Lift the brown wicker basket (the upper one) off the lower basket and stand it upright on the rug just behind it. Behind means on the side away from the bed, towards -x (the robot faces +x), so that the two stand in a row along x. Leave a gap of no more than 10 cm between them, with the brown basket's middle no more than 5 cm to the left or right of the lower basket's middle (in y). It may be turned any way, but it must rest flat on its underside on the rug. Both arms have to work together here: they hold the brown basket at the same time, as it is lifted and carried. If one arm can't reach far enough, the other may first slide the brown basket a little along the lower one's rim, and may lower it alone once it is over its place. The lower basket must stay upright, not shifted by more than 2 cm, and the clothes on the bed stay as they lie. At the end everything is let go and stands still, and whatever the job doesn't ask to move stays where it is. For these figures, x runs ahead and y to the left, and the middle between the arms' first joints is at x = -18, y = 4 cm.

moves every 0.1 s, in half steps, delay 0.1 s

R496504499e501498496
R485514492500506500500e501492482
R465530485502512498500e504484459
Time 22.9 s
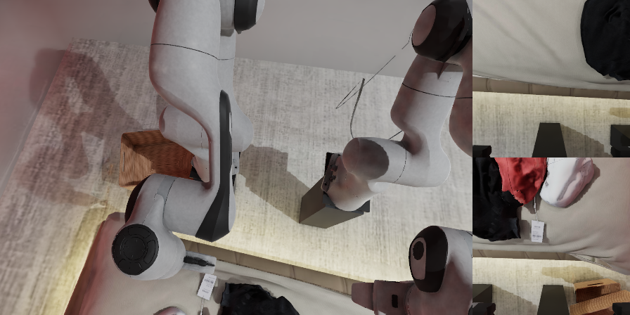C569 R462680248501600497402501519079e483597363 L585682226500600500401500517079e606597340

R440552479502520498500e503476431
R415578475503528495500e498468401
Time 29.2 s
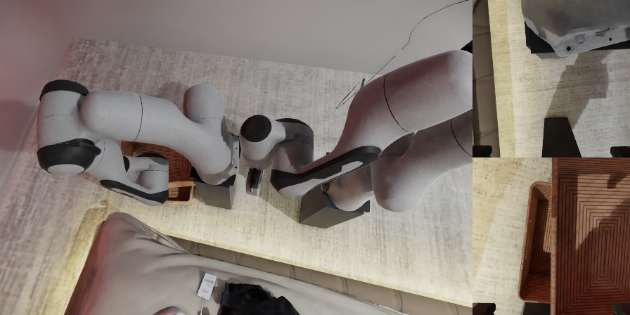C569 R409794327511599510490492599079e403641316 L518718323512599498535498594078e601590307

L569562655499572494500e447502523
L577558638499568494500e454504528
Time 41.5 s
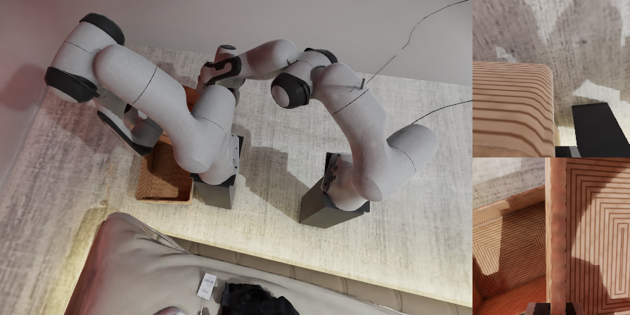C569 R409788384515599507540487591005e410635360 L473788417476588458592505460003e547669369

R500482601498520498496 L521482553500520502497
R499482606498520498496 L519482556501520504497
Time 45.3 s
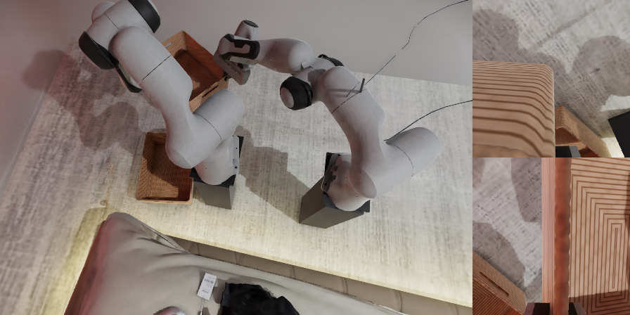C569 R412785446522598504571482568006e423641384 L483785451461587470569506428004e557685375

L498498500500500502540
L498498500500502500533
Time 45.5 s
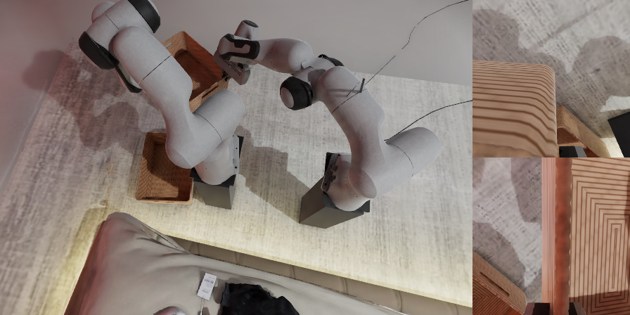C569 R411785445521598503571482568006e423641384 L483785451461587470570507429032e557685375

R504498501 L498498500500502500511
R507498503
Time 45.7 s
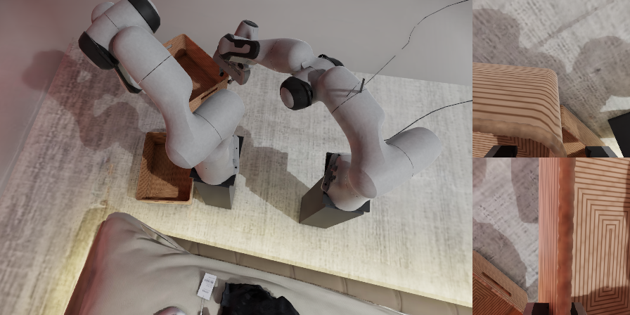C569 R411785445521598503571482568007e423641384 L483785451461587470570507429044e557685375

R507496503
R507496503
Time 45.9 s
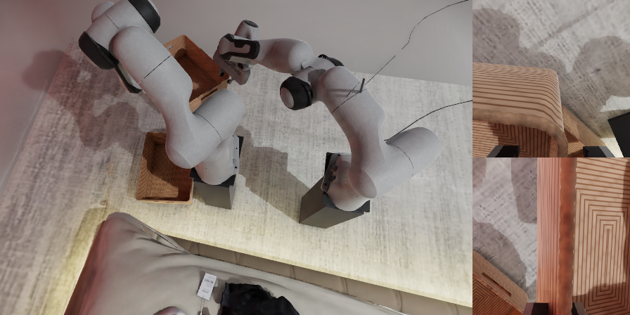C569 R411785445521598503571482568007e423641384 L483785451461587470570507429041e557685375

R504496501
R502498502
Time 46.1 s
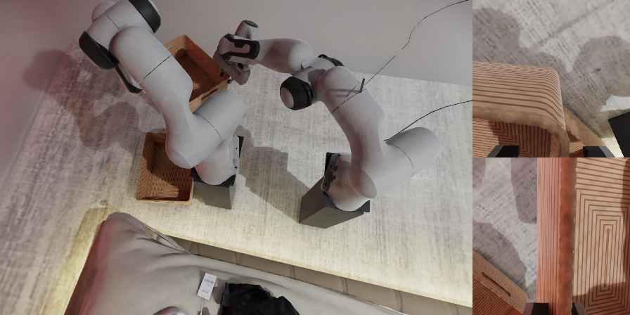C569 R411785445521598503571482568007e423641384 L483785451461587470570507429041e557685375

R502522500 L502486502500502500537
R502546500 L505472503500502500537
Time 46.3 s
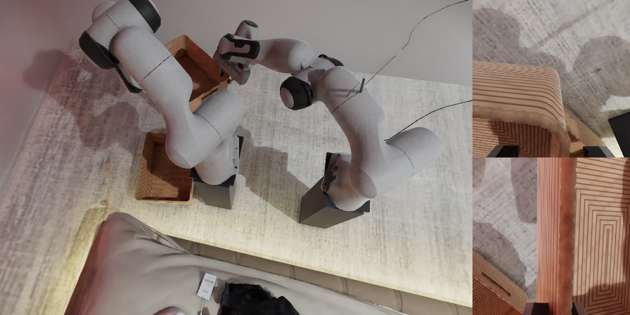C569 R411785445521598503571482568007e423641384 L483785452461587470570507429055e557684375

R502576502 L509464505500502500524
R499600504 L511460502
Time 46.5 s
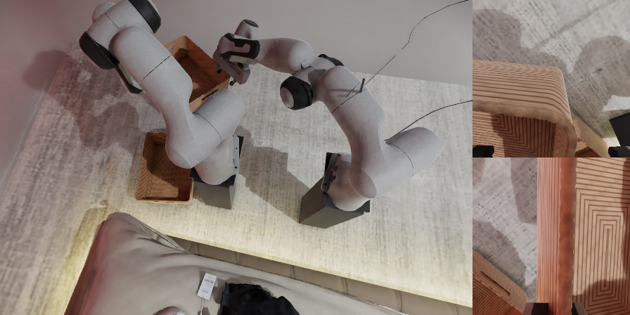C569 R413788445522597502571482568007e423643385 L483783453460587471569508428079e557683375

R493608507 L514462498
R489614508 L513464494
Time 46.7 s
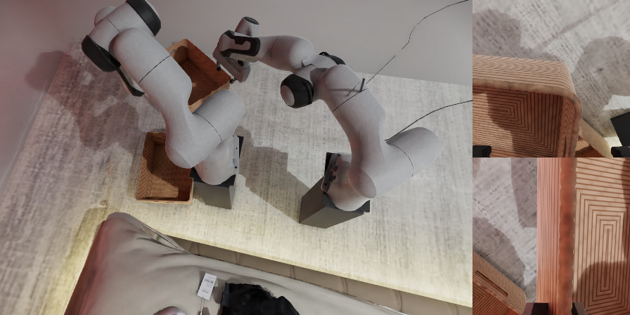C569 R413794444523597502570482569007e422648386 L483780454460587472569508428077e557681376

R487616510505500503494 L515468492
R487610510505502505494 L515470492
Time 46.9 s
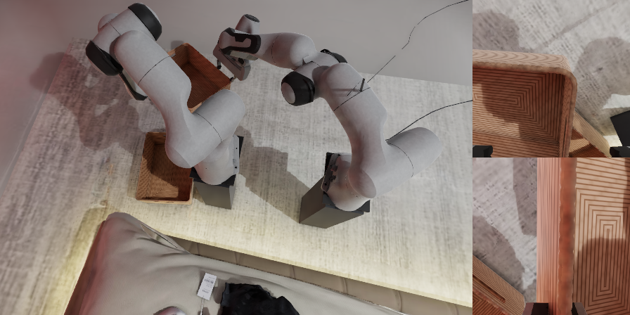C569 R413801444524597502570482569007e421655388 L483778454460587472569508428077e557679376

R488610512505502505494 L513478490
R487614510505504505494 L513486490
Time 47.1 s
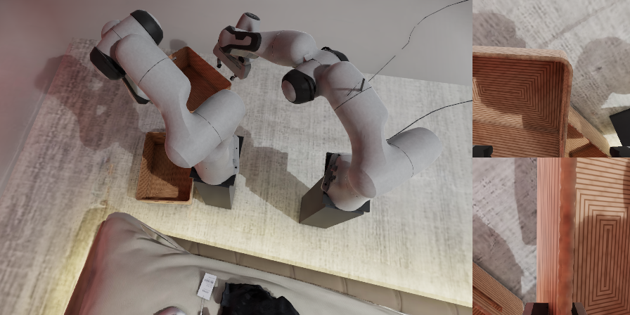C569 R413808444524597502569482570007e421661389 L484776454460587472569508428077e557677376

R487608510505504505494 L510492488
R487612510505504505494 L510496488
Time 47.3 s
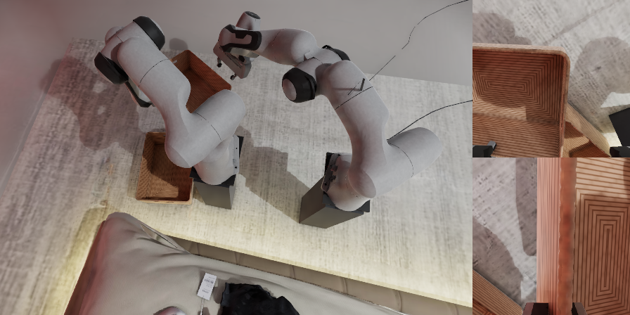C569 R413815444524597502569481570007e420668390 L484776454460587472568508428077e557676377

R487614508505504505494 L508498489
R487610508505504507494 L507500491
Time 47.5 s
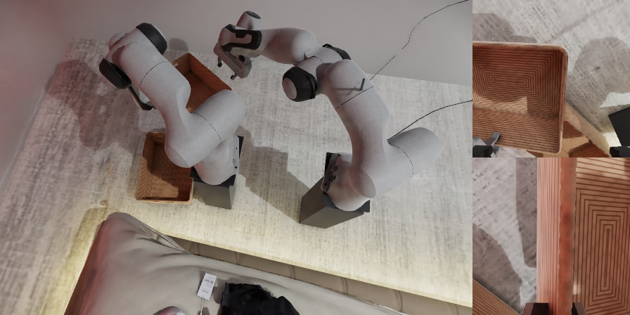C569 R413822444524597502569481570007e421674390 L484775454460587471569508428077e557674377

R487610508503504508494 L505502493
R489604508501504508494 L501502496
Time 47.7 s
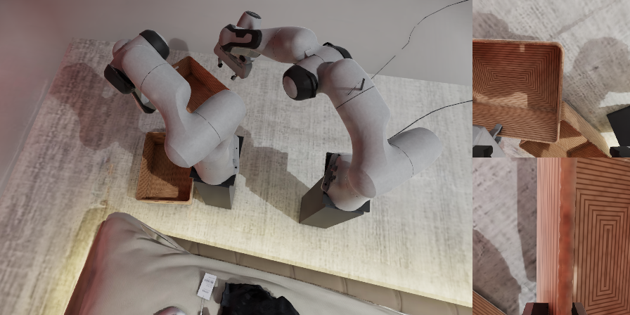C569 R413828444524597503569481570007e422681390 L485775453461587471569507428077e558673377

R489592508501504508494
R489582506498504511494
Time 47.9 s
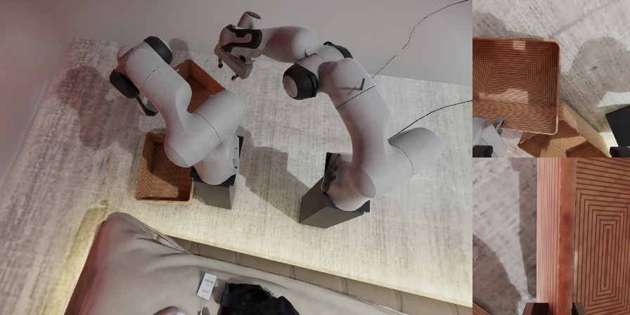C569 R413834445523597503569482570007e423687390 L485775453461587471569507428077e558673377

R488568504494504513494
R490558502492504513494
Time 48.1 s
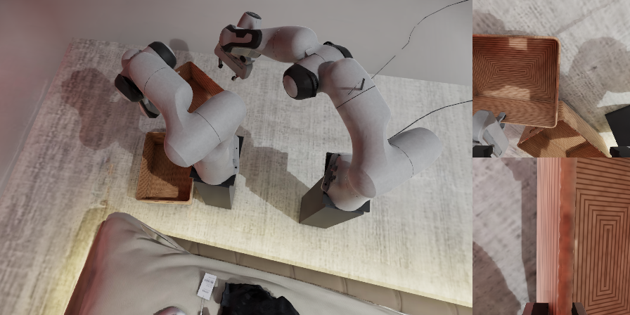C569 R413839445521598502570483569007e425692391 L485775453461587471569507428077e558673377

R492546503492504511494
R494540503491502509494
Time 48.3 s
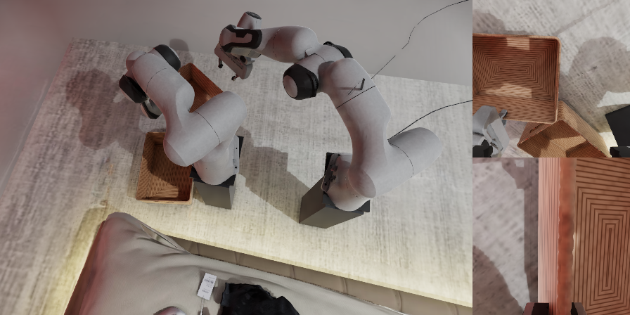C569 R412842445519598501571486569006e427694391 L485775453461587471569507428077e558673377

R494536499491500509494
R493536495491500509495
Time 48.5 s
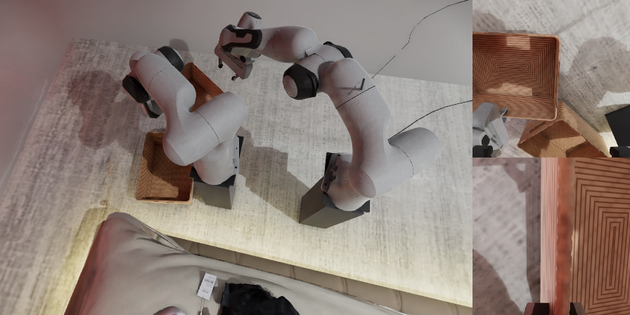C569 R412843446517599499572488569006e429696392 L485775453461587471569507428077e558673377

R493534493493500507495
R495534493493500507495
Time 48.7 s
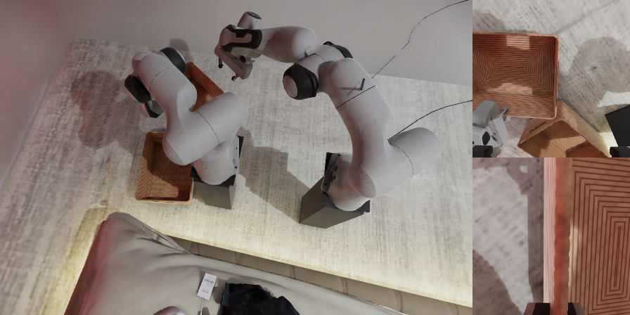C569 R412844446516599498572490569005e430698393 L485775453461587471569507428077e558673377

R495532493493500507496
R495528493495500507496
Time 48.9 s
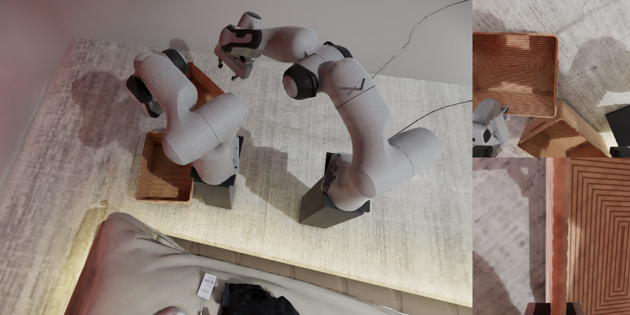C569 R412846446515599497572491569004e431699393 L485775453461587471569507428077e558673377

R495522493495500505496
R495518493497500505496
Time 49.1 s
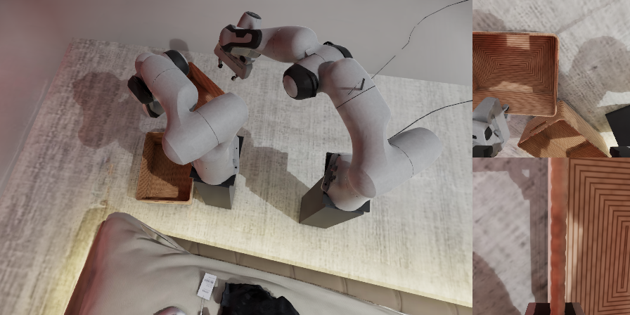C569 R412846446515599497572491569004e432700393 L485775453461587471569507428077e558673377

R495516493
R497516492e515514504
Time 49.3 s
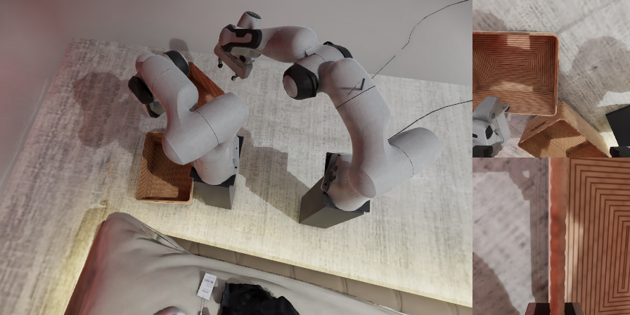C569 R412846446515599497572491569004e432700393 L485775453461587471569507428077e558673377

R497516492
R497514492 L500504500
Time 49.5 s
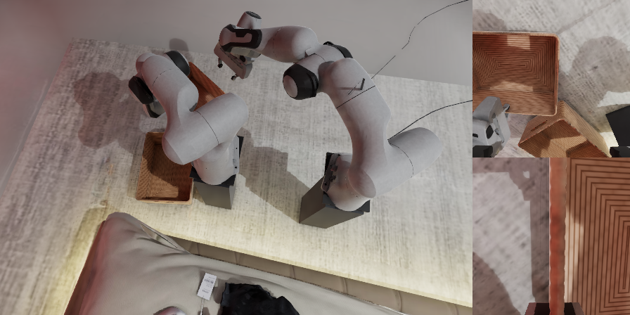C569 R412847446514599496572493569004e433701393 L485775453461587471569507428077e558673377

R499510496 L500504500
R500506498 L500504500
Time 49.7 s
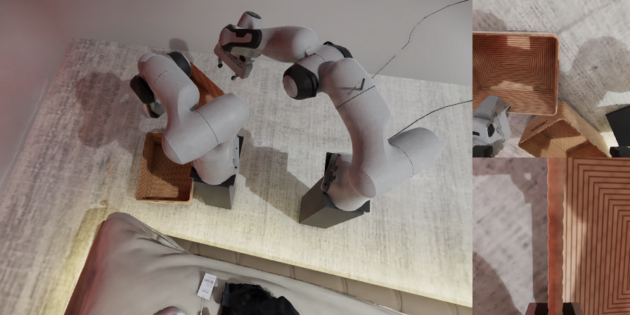C569 R412848446513599496572493569004e433701393 L485775453461587471569507428077e558673377

R500504498
hold
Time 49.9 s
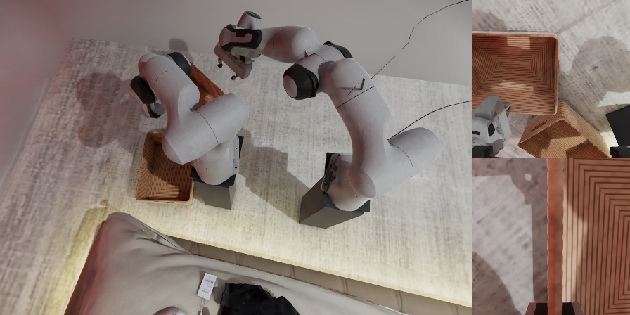C569 R411848445513599496572494569004e434702393 L485775453461587471569507428077e558673377

hold
hold
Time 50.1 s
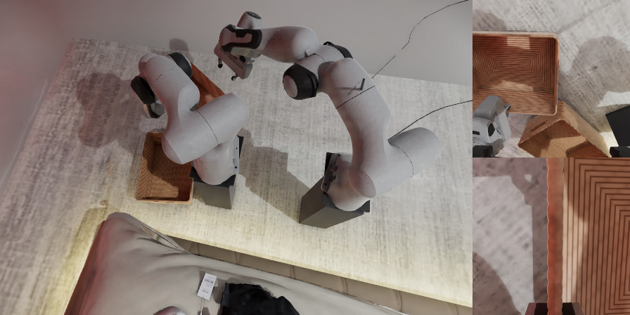C569 R411848445513599496572494569004e434702393 L485775453461587471569507428077e558673377

hold
hold
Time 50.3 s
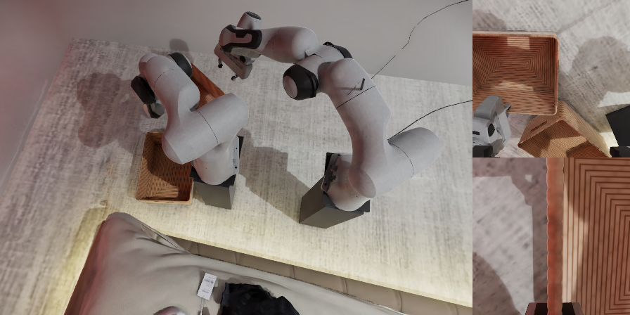C569 R411849445513599496572494569004e434702393 L485775453461587471569507428077e558673377

hold
hold
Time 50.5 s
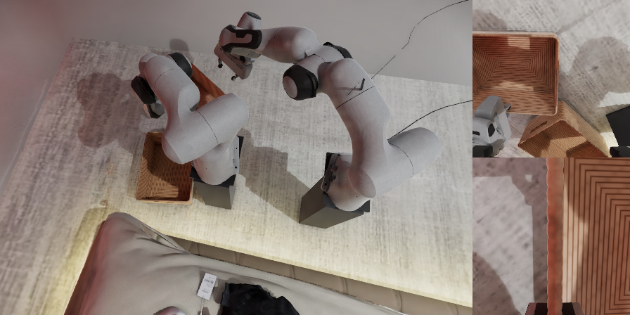C569 R411849445513599496572494569004e434702393 L485775453460587471569507428077e558673377

R500498498500500500532
R500498498500500500532
R500498498500500500527
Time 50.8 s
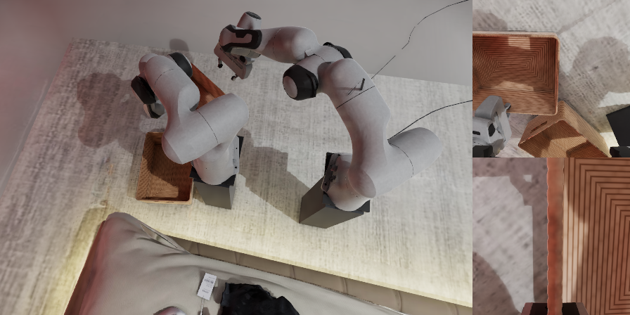C569 R411849445513599496572494569030e434702393 L485775453460587471569507428077e558673377

R500498498500500500505
R500498500
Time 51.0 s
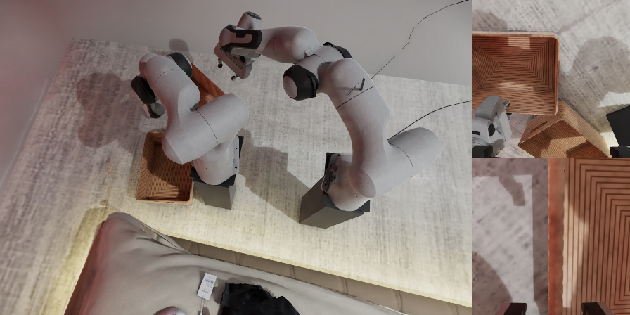C569 R411849445513599496572494569037e434702393 L485775453460587471569507428077e558673377

R502498500
hold
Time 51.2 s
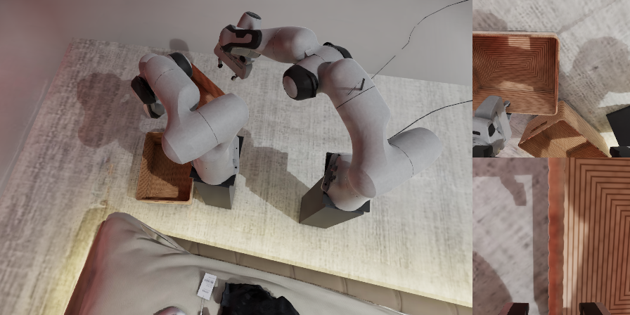C569 R411849445513599496572494569034e434702393 L485775453460587471569507428077e558673377

hold
hold
R498474500500500500514
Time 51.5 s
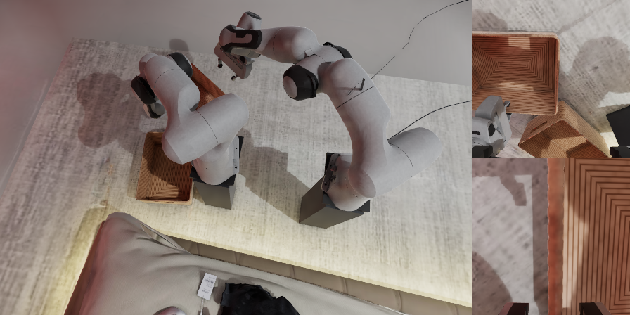C569 R411849445513599496572494569034e434702393 L485775453460587471569507428077e558673377

R494450501500500500514
R490416502500500500540
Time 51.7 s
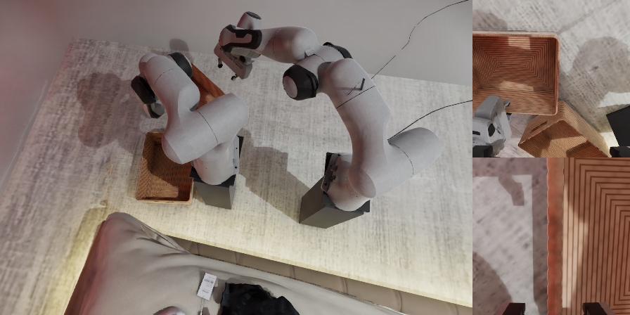C569 R411848446513599496572494569048e434701394 L485775453460587471569507428077e558673377

R488388500500500500531
R488384498500500500519
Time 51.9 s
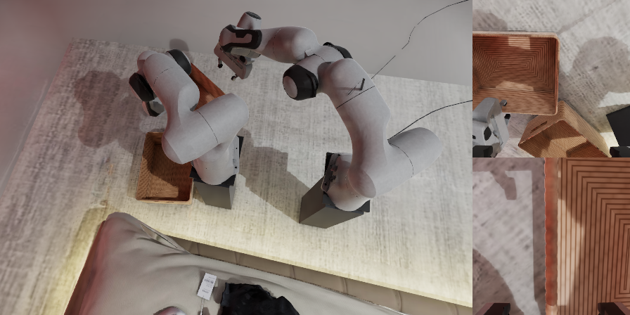C569 R410842447512599496572494569078e433696395 L485775453460587471569507428077e558673377

R492390491
R497420484
